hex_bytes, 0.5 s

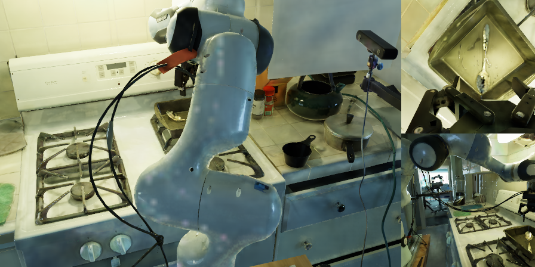R -38 627 1263, 2 100 1, -45 2 -89, 92. Camera 769, 0 54 84, 100 0 0

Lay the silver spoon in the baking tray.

8007F87F17FF8087FB002
